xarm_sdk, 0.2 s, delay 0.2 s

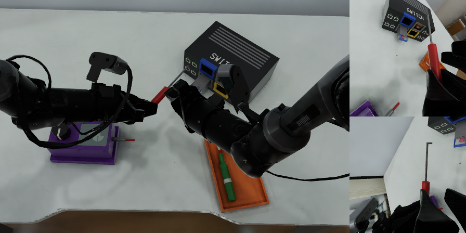R 334 -10 164, 69 51 -51, -29 -45 -85, 33. L 325 46 151, 31 -76 -58, -57 -63 53, 14. Camera 1 0 707, 48 -1 -88, 0 -100 1
right.set_servo_cartesian([333.8, -10.2, 164.4, -120.9, -9.2, -47.9])
right.set_gripper_position(284)
left.set_servo_cartesian([325.4, 45.8, 150.9, 137.7, -38.7, -12.3])
left.set_gripper_position(115)

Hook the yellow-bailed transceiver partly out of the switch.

right.set_servo_cartesian([348.6, 4.9, 160.1, -121.2, -9.8, -47.7])
right.set_gripper_position(221)
left.set_servo_cartesian([325.5, 45.8, 150.9, 137.7, -38.7, -12.3])
left.set_gripper_position(0)
